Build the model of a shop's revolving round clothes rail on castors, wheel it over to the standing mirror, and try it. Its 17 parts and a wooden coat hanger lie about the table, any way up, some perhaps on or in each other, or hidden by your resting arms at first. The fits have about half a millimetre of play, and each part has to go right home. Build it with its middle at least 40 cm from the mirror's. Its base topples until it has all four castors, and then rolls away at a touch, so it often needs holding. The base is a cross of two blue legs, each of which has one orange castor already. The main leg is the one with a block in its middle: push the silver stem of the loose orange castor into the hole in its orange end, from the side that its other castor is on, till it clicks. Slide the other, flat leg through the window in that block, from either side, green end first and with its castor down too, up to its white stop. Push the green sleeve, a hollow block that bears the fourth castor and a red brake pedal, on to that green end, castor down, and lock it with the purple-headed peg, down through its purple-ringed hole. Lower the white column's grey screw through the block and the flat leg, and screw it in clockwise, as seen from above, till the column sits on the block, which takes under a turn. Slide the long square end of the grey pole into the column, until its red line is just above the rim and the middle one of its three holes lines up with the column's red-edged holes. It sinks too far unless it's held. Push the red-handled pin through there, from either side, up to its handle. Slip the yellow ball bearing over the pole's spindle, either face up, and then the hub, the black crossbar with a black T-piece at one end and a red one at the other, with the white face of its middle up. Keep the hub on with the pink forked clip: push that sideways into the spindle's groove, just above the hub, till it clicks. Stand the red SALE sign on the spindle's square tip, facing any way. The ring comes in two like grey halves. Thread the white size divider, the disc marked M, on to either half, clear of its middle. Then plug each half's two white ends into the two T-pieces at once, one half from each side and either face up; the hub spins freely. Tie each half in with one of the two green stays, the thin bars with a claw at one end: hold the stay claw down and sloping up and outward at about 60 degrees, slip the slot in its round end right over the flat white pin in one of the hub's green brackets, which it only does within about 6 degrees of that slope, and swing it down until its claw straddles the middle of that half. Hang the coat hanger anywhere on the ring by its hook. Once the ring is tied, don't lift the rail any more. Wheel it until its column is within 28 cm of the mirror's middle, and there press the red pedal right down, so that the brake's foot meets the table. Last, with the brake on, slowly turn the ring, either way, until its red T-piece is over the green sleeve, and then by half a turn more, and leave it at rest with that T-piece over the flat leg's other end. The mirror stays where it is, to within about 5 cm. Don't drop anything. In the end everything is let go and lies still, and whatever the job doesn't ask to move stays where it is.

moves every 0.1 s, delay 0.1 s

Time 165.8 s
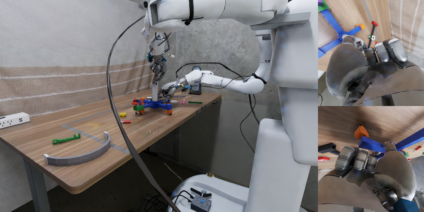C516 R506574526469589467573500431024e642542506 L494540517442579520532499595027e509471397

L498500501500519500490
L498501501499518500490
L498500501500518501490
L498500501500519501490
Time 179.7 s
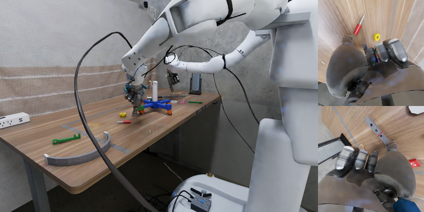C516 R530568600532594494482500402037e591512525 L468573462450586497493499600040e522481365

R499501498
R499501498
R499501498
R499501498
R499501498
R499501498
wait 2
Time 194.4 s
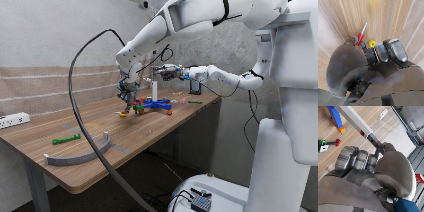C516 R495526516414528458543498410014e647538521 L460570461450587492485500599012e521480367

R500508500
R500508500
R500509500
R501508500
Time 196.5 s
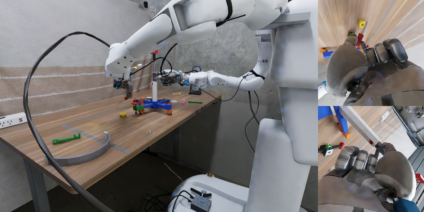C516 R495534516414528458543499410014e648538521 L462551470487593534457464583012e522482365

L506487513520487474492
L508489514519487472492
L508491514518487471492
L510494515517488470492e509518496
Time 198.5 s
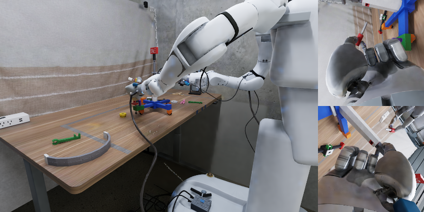C516 R495534516414529458543498410014e648538520 L470536498524483596440575529012e528496365

L503503507505499487492
L504502507504500489492
L503503506503500491492
L502502504503500494492
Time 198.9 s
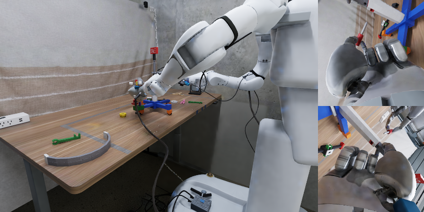C516 R495534516414529458543498410014e648538520 L471538500519473594453582533012e528498366

L502501504503500496492
L501503502502500495492
L501502502502500495492
L501502503502500496492
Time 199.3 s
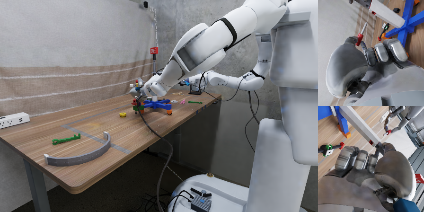C516 R495534516414529458543498410014e648538520 L472538501516468593460584536012e528499367

L501503503502500496492
L501504503502500495492
L501504502501500495492
L501504503502500496492
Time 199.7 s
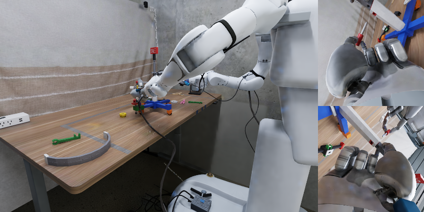C516 R495534516414529458543498410014e648538520 L472539502514465593465586538012e528500367

L501504503502500496492
L502505503502500496492
L503505503502500496492
L506505504501500497492
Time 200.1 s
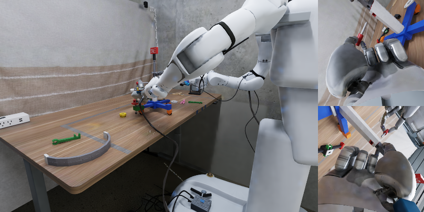C516 R495534516414529458543498410014e648538520 L473541503512462592470586540012e528501368

L507505505
L510506506
L513507507
L510506504
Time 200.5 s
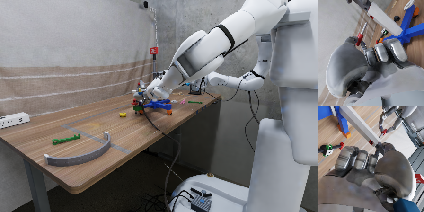C516 R495534516414529458543498410014e648538520 L475542505511461591471587541012e528503369

L505503502
L502502500
L502501500
L502502500
L501502500
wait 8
R500499500 L503500502
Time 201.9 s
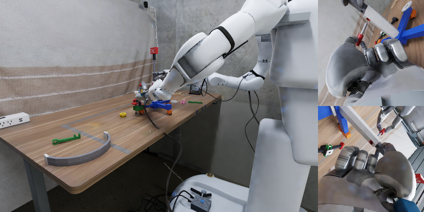C516 R495534516414529458543498410014e648538520 L477544506511461591471587541012e529504370

R500498500 L505500503
L507500504
L507499504
L507499504
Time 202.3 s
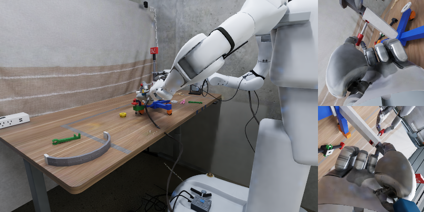C516 R495534516414529458543498410014e648538520 L479544507511461591471587541012e529505370

L506499503
L506500503
L507500503
L507500504
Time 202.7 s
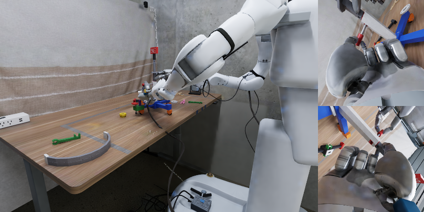C516 R495534516414529458543498410014e648538520 L481544508511461591471587541012e529505370

L507500504
L507500504
L507500504
L507500503
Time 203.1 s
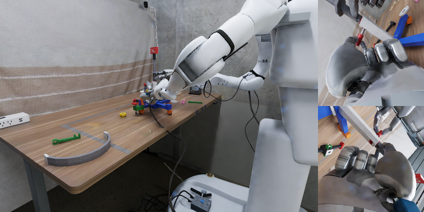C516 R495534516414529458543498410014e648538520 L483544510511461591471587541012e530506371

L507500503
L506500504
L507500504
L507500503
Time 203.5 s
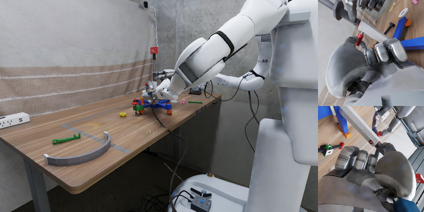C516 R495534516414529458543498410014e648538520 L486544511511461591471587541012e530507371

L507500503
L505500502
L502500501
L502500501
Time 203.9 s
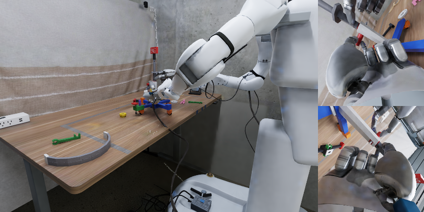C516 R495534516414529458543498410014e648538521 L487544512511461591471587541012e530508372

L502500501
L502500501
L502500501
L502500501
L502500501
L502500501
L500500500
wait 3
L500500500500500500522
L500500500500500500522
L500500500500500500514
L497499499
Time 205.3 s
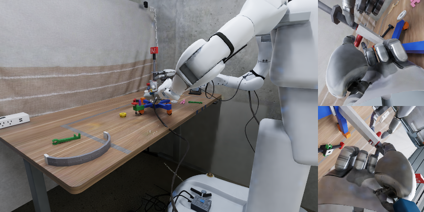C516 R495534516414529458543498410014e648538521 L488544512511461591472587541027e530508372

L496499499
L496499498
L496499498
L496499498
L496499498
L496499498
L496499499
L497500499
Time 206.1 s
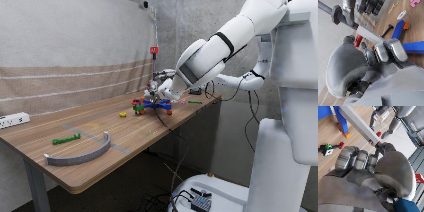C516 R495534516414529458543498410014e648538521 L488544512511461591472587541028e530507372

L497500499
L497500499
L498499500
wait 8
L502498486
L505495472500500502500
L510494467500502507500
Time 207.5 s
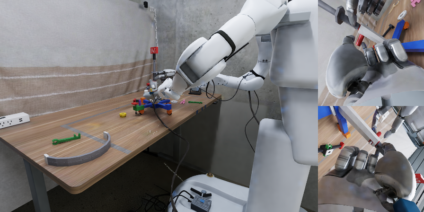C516 R495533516414529458543498410014e648538521 L488542509511461591471586541028e531506369

L515492469501504512500
L517491472501506520494
L518493474500508526494
L514496477499510530494
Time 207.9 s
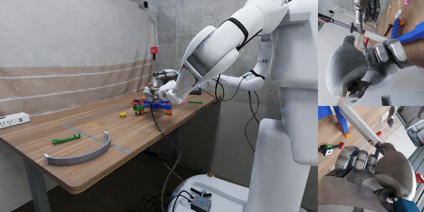C516 R495533516414529458543498410014e648538521 L493536497528463589453576546026e534501361

L509499479498511533500
L502502481497512534495
L499503483496512534500
L493502486495512534500
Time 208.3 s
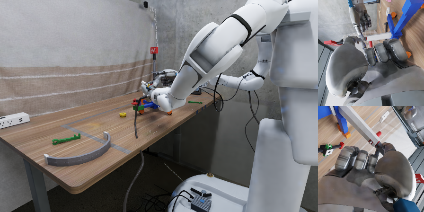C516 R495533516414529458543498410014e648538521 L499535490557486581432548556017e534500359

L491501489494512534500
L486503492492512534494e492500510
L484504494491512534494e490499512
L479505495490511534500
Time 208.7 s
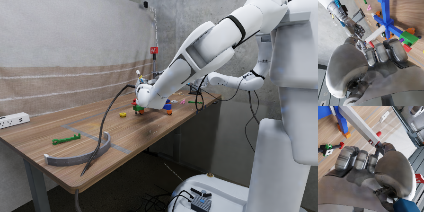C516 R495533516414529458543498410014e648538521 L498537486569526567428518567009e531499363

L478507497488511533500
L475508500486511532494
L473509503485511532494
L471511505484509531500
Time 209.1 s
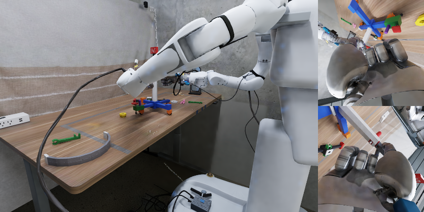C516 R495533516414529458543498410014e648538521 L491543484556569546437500578000e525495368

L470512507483508530500
L472513508484507526500
L475512511486506523500
L477513510487504519500
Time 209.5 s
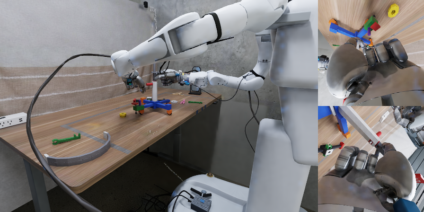C516 R495533516414529458543498410014e648538521 L479551486526595520448496585000e520491375

L480513510489503515500
L480516510490502513500
L479519510490502512500
L488511506494501507500
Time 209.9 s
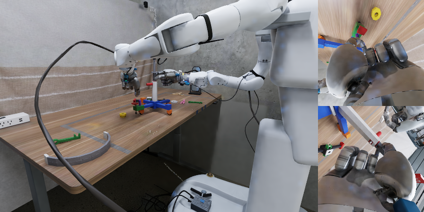C516 R495533516414529458543498410014e648538521 L470557490504600503453499588000e517490381

L497503502
L499502498
L499502498
L500502498
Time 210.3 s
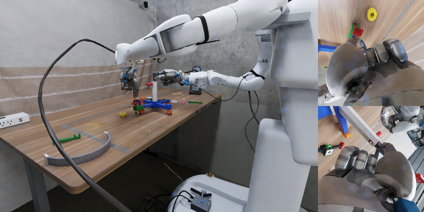C516 R495533516414529458543498410014e648538521 L468559491500600500453500588000e516490384

L500502498
L500502498
L500502498
L500502498
L500502499
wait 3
L500504499
L500507499
L501507500
